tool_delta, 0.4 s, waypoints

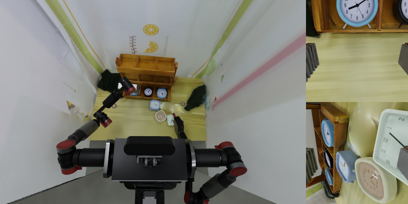R 184 1168 256, -21 58 79, 14 81 -57, 70. L -161 1083 447, 2 99 16, 100 0 -9, 70. Camera 1267, 1 95 32, 100 -1 0

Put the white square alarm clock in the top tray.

R501496521500499500500 L500500500
